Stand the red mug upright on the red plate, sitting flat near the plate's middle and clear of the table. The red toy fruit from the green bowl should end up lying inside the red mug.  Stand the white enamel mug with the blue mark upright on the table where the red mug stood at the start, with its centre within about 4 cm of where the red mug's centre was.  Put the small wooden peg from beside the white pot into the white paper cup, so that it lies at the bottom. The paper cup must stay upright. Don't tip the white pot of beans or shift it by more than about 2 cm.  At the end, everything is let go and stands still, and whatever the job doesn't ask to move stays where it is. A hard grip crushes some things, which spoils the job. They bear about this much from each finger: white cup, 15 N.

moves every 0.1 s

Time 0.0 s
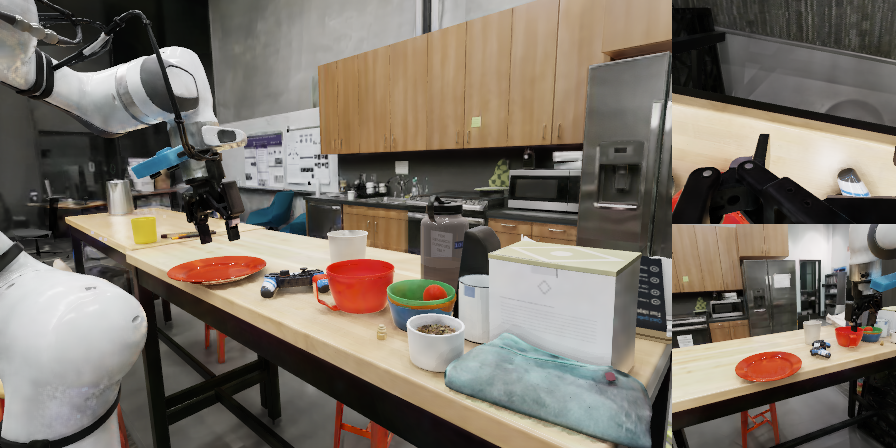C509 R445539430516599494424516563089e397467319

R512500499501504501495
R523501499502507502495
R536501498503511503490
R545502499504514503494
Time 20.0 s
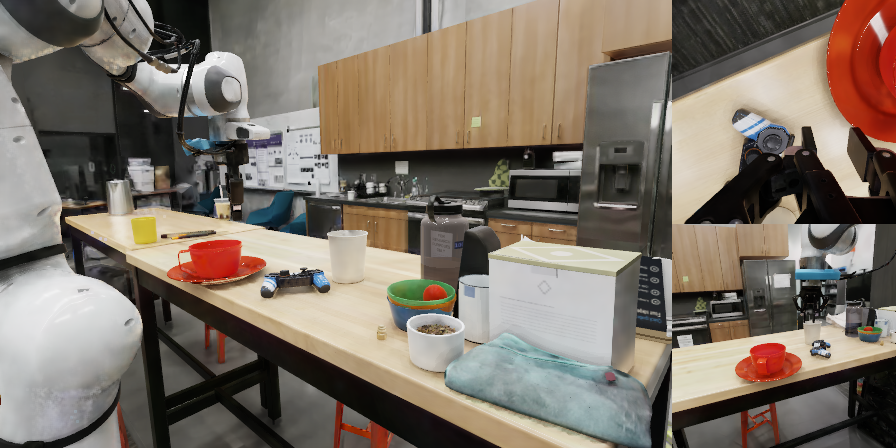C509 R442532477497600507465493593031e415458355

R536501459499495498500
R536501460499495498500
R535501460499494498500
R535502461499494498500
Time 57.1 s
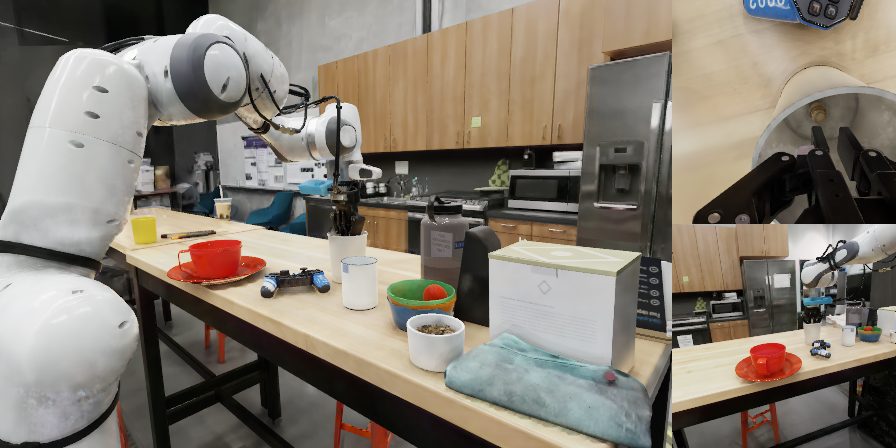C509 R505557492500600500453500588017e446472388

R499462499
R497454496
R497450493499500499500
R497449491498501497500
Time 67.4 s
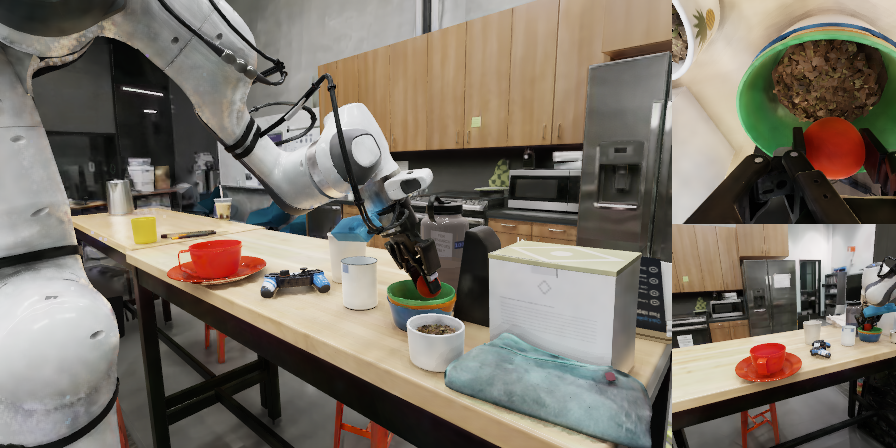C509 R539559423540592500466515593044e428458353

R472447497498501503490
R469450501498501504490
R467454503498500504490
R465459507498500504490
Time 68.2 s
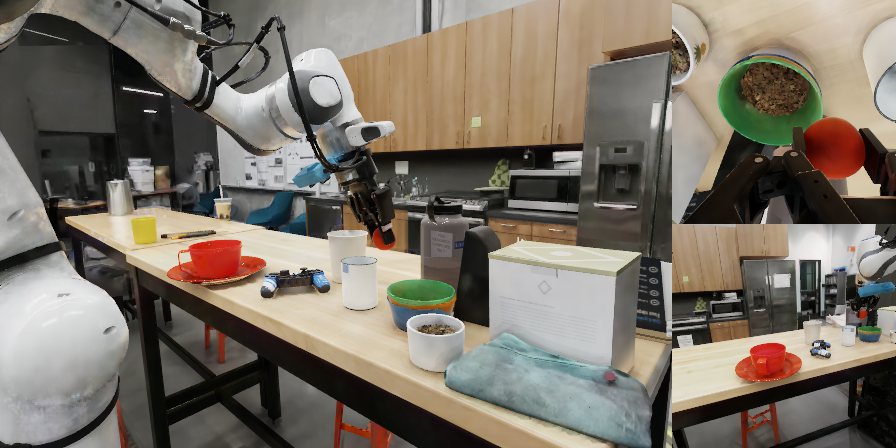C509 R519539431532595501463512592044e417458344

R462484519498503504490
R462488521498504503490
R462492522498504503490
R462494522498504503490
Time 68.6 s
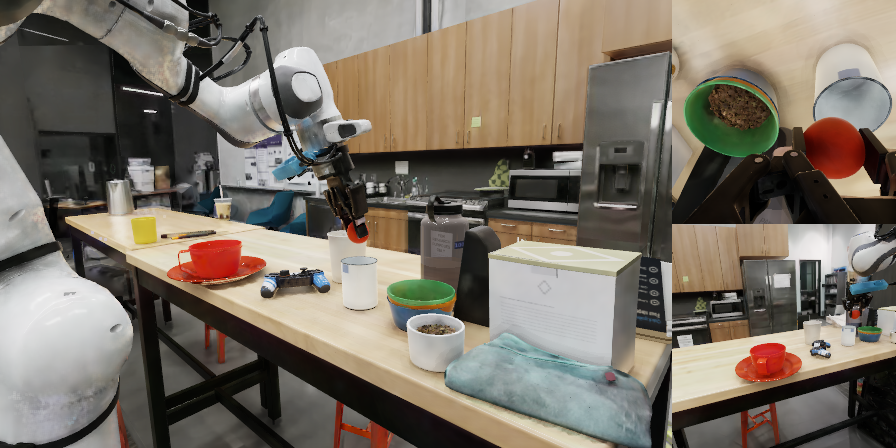C509 R507538440529596501462510592044e416458344

R463495523498504503490
R464496523498504503490
R465496524497505503490
R466497525497505503490
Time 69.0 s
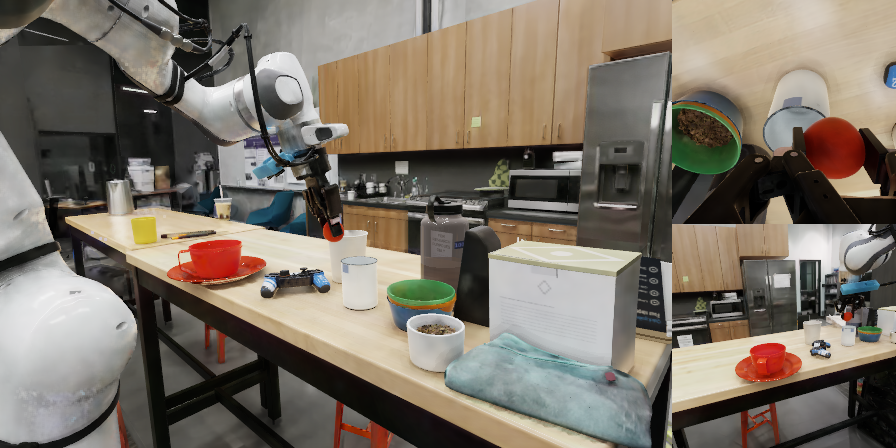C509 R495538448525597502461509592044e415458346

R466497526497505503490
R466498527497504503490
R467498527498504503490
R467498527498504504490
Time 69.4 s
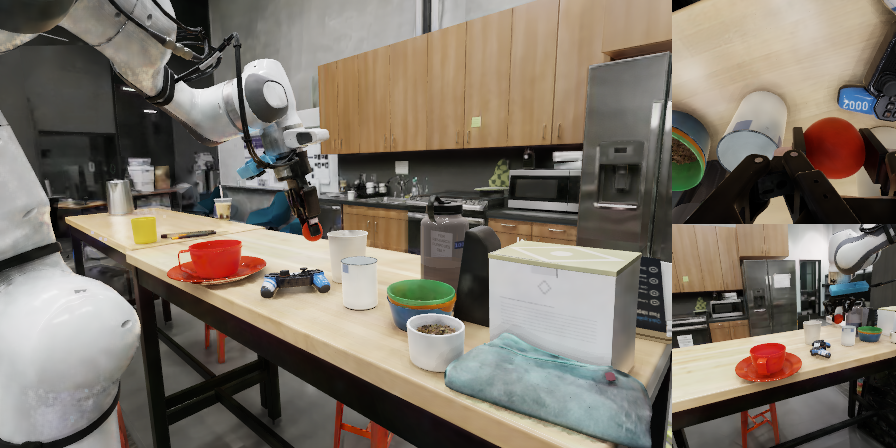C509 R484539457522598502461507592044e416458349

R467497526497505504490
R466497526497505503490
R466497527497505503490
R466498528497504503490
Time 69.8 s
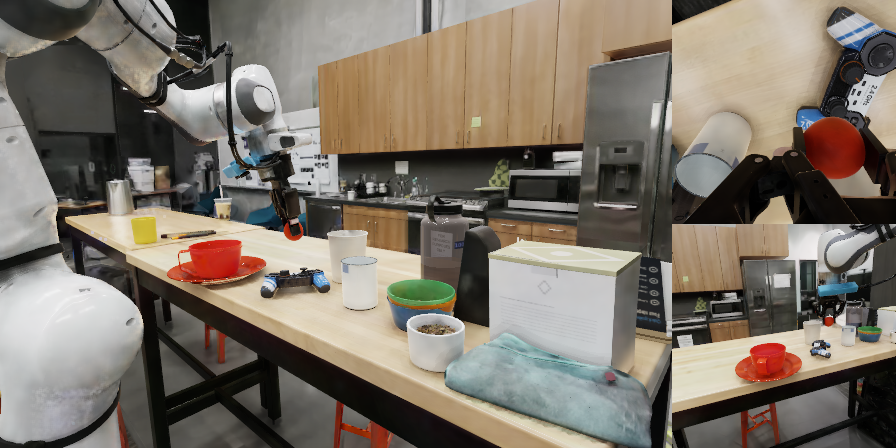C509 R474540465519598502461506592044e418458353

R466498528497504503490
R466498528497504503490
R466498528497504503490
R466498528497505503490
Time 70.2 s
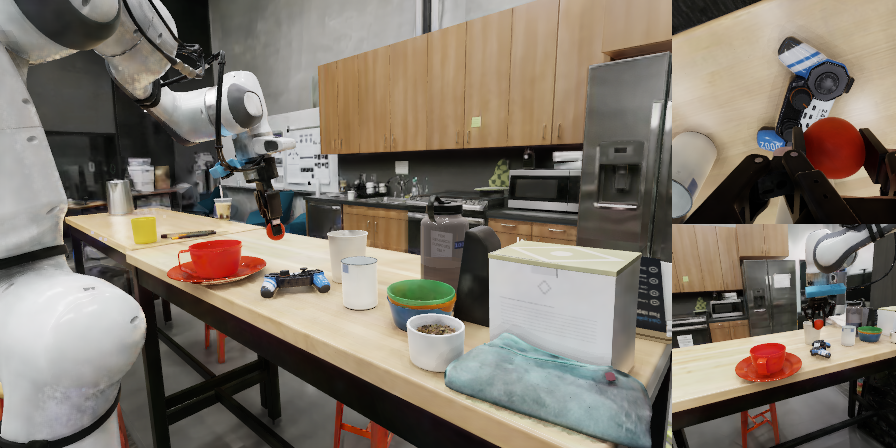C509 R462541475515599502460504592044e420458359

R467498528497505503490
R467498528497505504490
R467498528497504504490
R467497529497504504490
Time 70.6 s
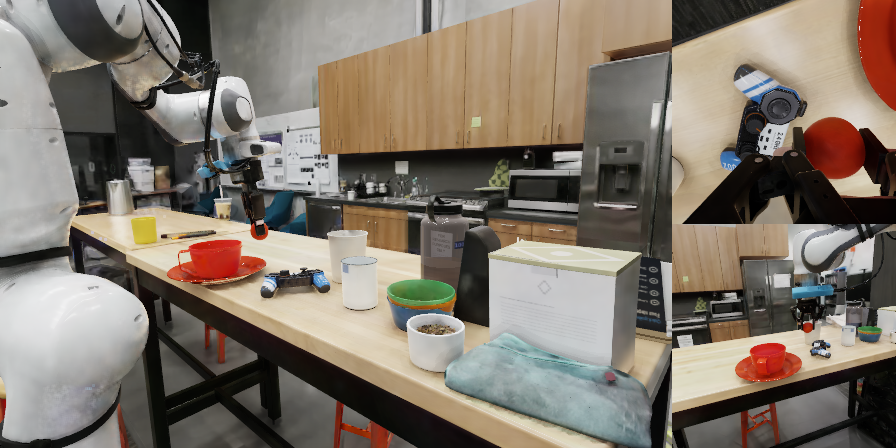C509 R450542484511599502460503592044e422459365

R466497529497504503490
R466497529498504503490
R466498529498505503490
R467498529497505503490
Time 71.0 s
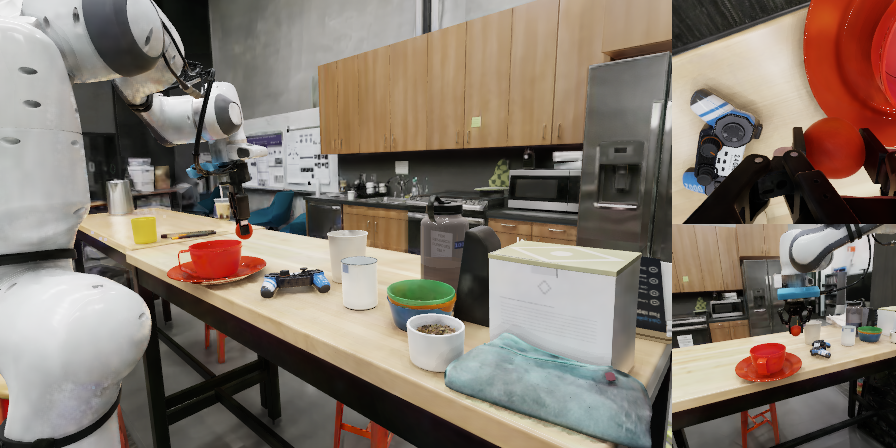C509 R439543493507600502460501592044e424461372

R467498529497505503490
R468498530497504503490
R469498530497504503490
R480497521497504501490
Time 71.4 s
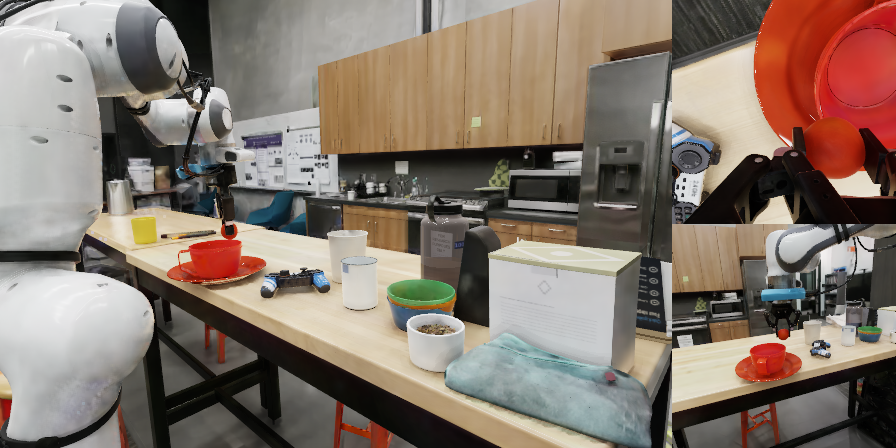C509 R427544501503600502460499592044e425464380

R483497519497504501490
R486496517497504500490
R487495516497504500490
R492495512497504499490
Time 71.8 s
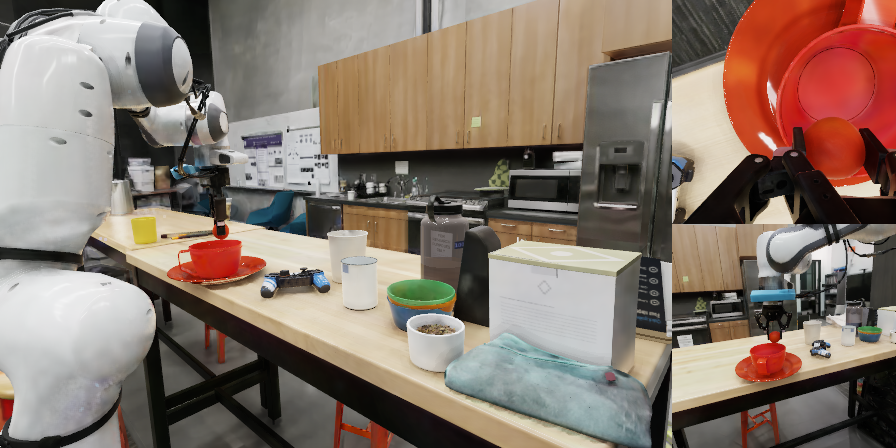C509 R421545506499600502460498592044e426467385

R494495511497504498490
R497495509497504498490
R498495508498504497490
R500495507498504497490
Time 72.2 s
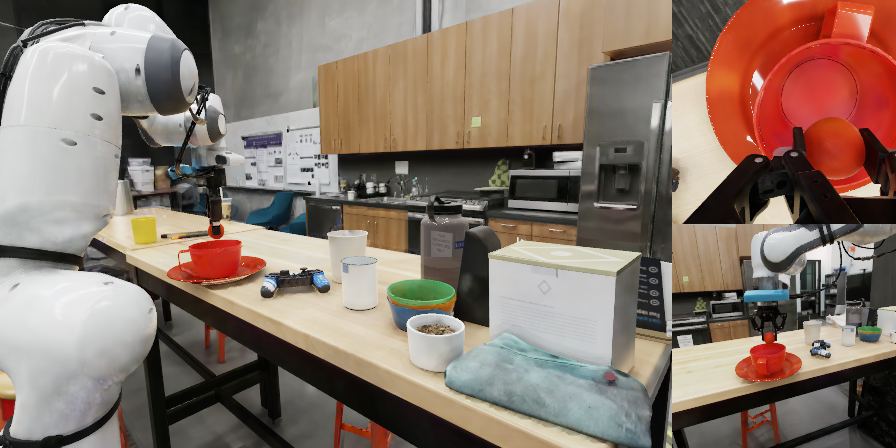C509 R417545510497600501460498592044e427468389

R501495506498504497490
R501495505498504497490
R501495505497504497490
R502495504497504496490
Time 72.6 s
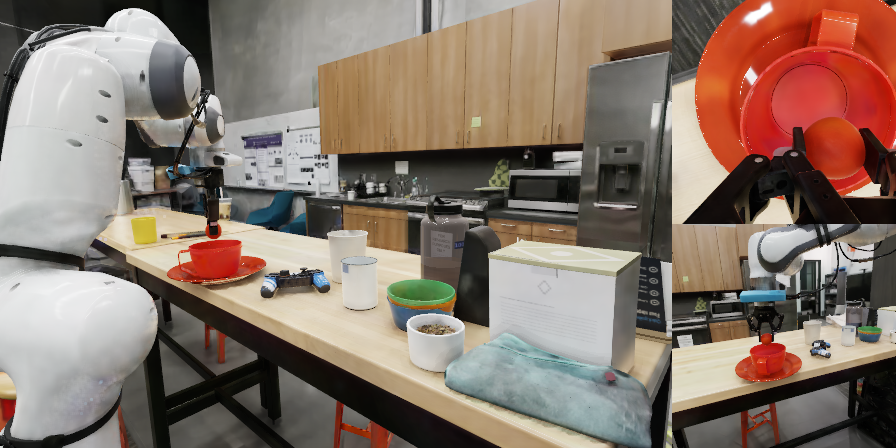C509 R415546511496600501460497592044e427469391

R505494502497504496490
R507494501498504496490
R509494499498504496490
R509494498498504496490
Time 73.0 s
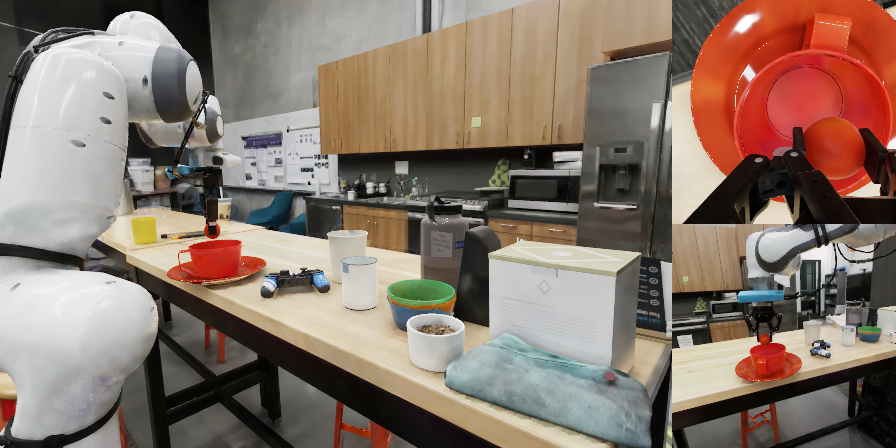C509 R414546512497600501460498592044e427470392

R509494498498504496490
R507495499498503497490
R505497500499502498490
R503499500
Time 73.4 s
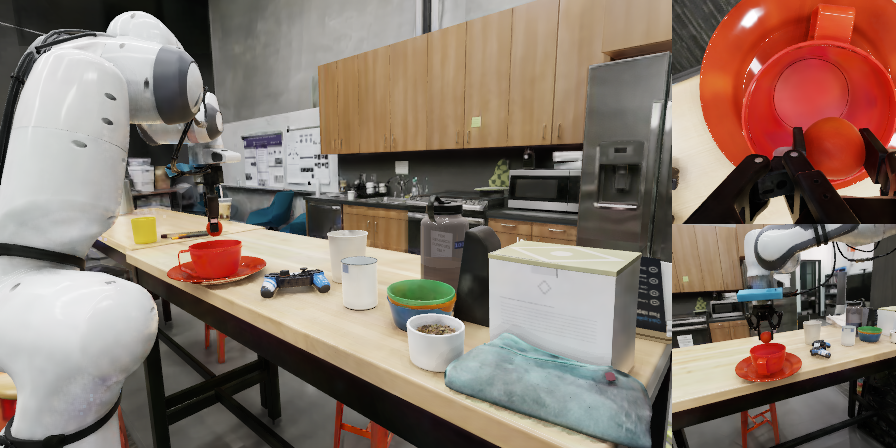C509 R416544512500600500463500593044e427470392

hold
hold
hold
hold
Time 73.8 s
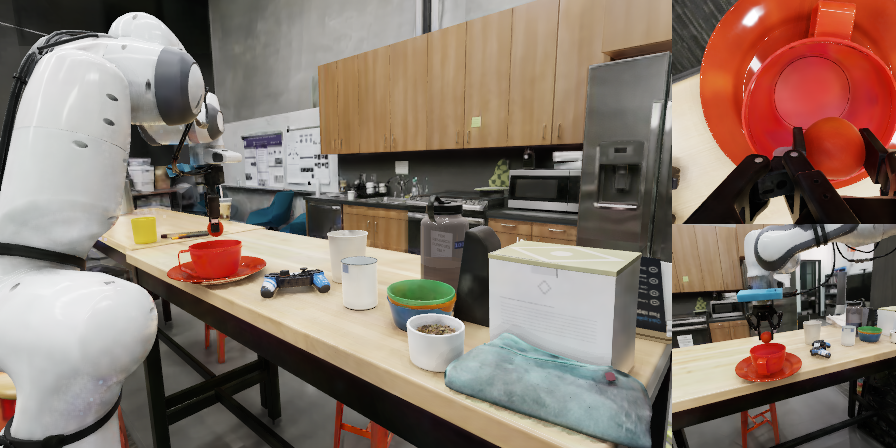C509 R416544512500600499463501593044e427471393

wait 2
R500510499
R500520499
R500532499
R500539500
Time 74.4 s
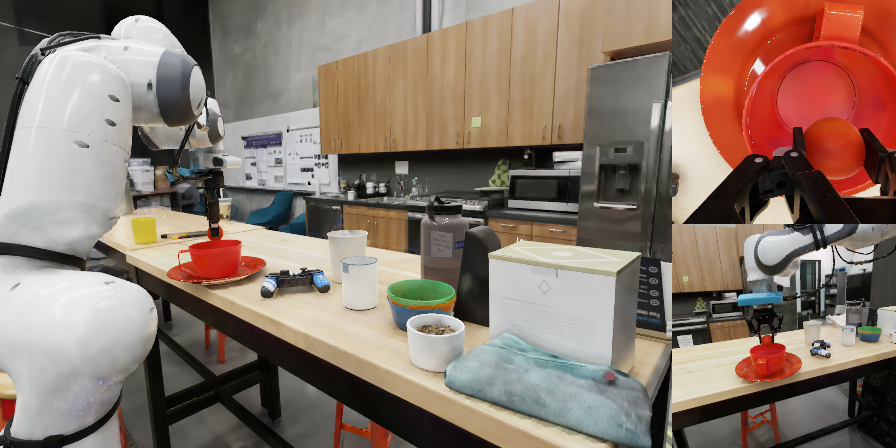C509 R416549511500600498463502593044e427471393

R500532501
R501529501
R501525502
R501523502503501499490
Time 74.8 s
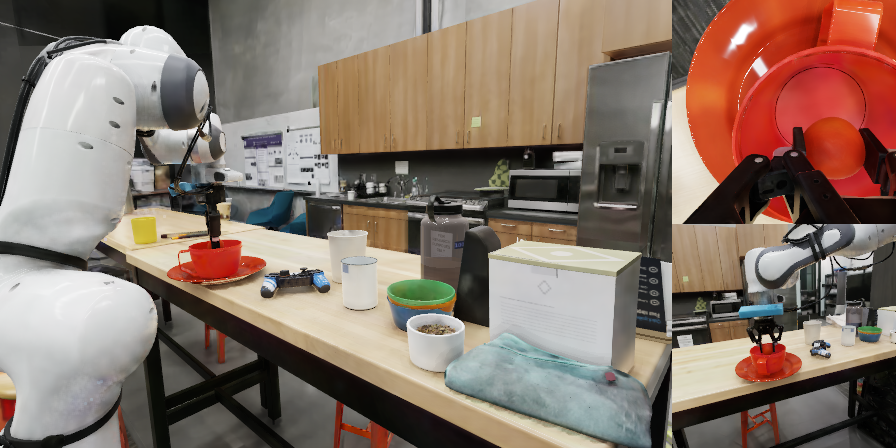C509 R415557511499600497463503593044e428472395

R502519502503501499490
R502517502503501500490
R502515502503501500490
R502514502503501500490
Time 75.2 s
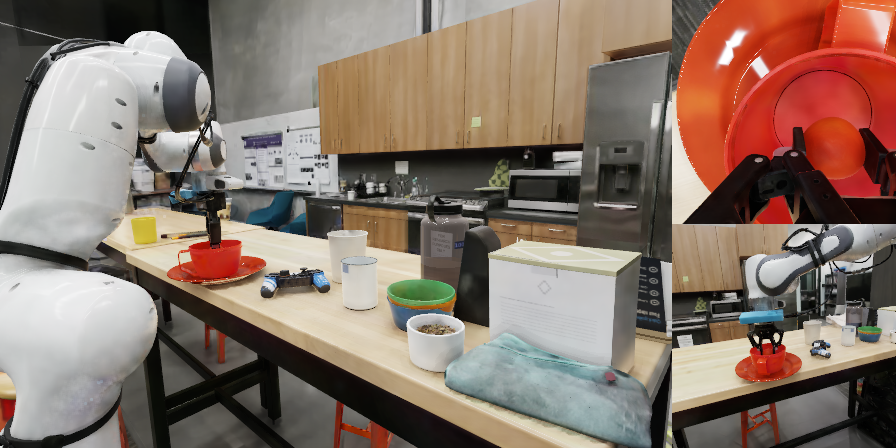C509 R415561511499600497463503593044e428473396

R502514501503501499490
R502514501503500499490
R502514502503500499490
R502512502503500499490
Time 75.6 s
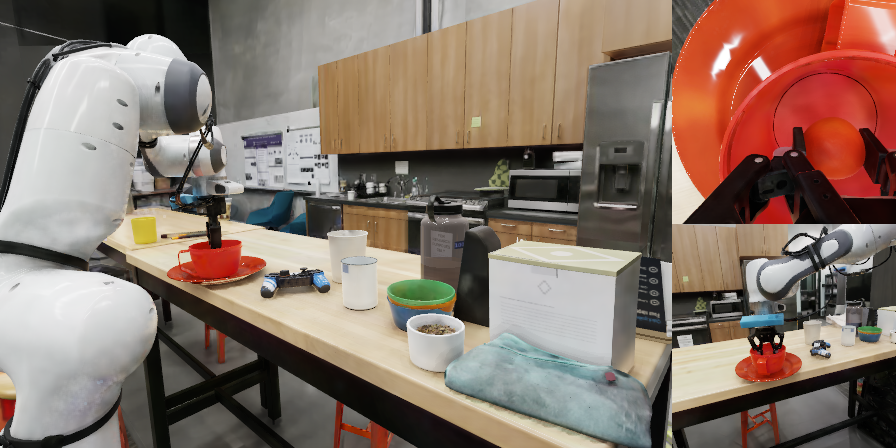C509 R415564511499600497463503593044e428473396

R502509502503501500490
R502507502503501500490
R502505502503501500490
R502504502503501500490
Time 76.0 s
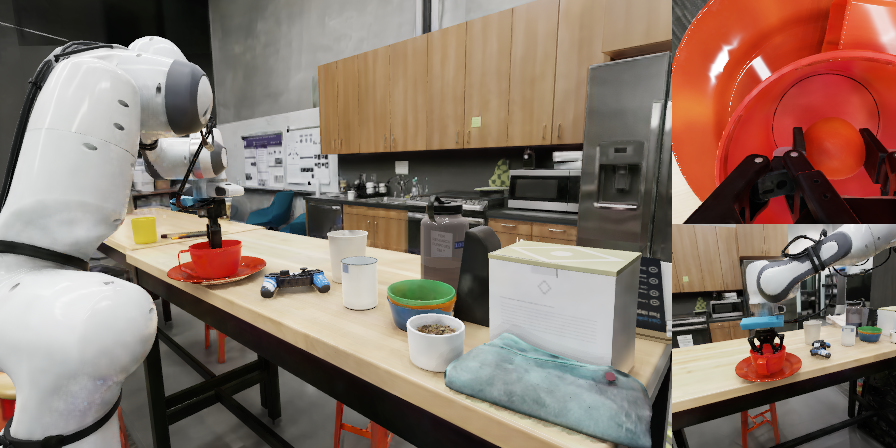C509 R415566511499600497463503593044e429473396

R502504502503501500490
R501503500
hold
R499499498
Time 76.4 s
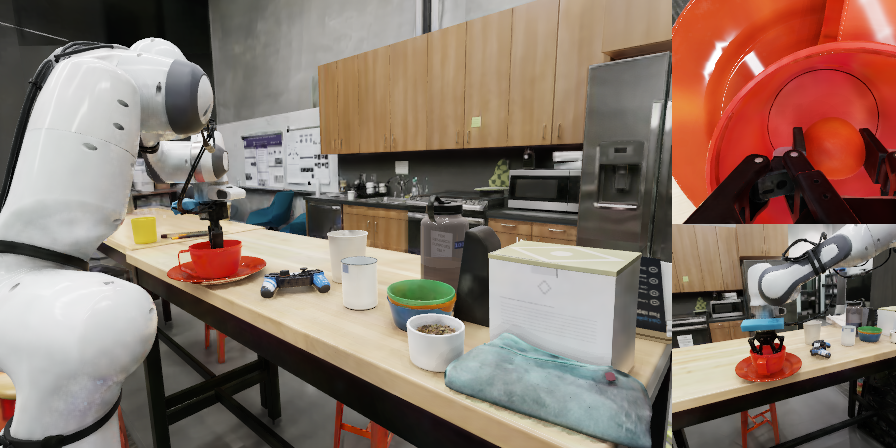C509 R416567512499600499463501593044e429473396

R499497497
R499496497
R498497498
R498498499
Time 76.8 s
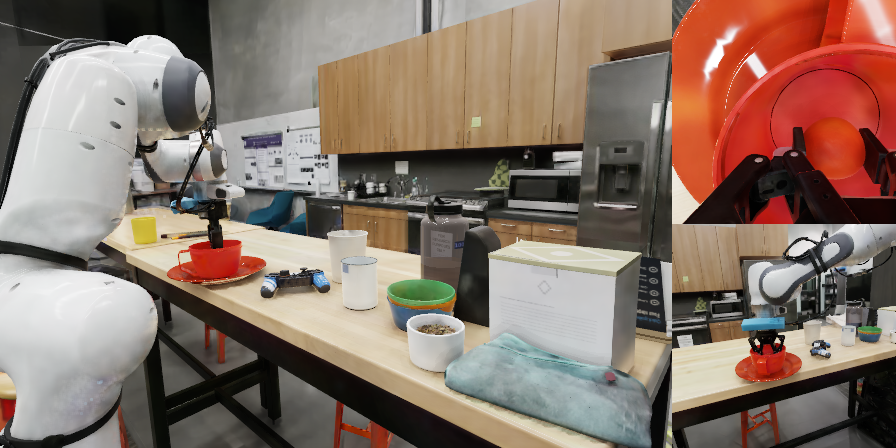C509 R416566512500600500463500593044e428473395

hold
hold
hold
hold
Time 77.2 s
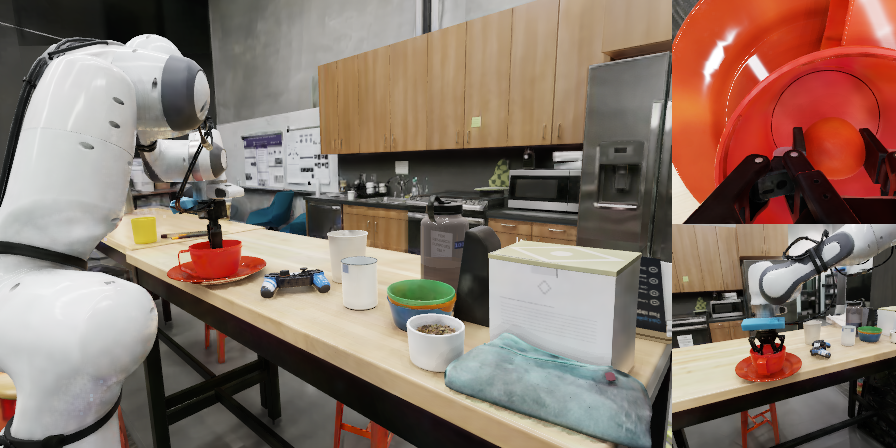C509 R416566511500600500464500593044e428472395

hold
hold
hold
R500501501500499500514
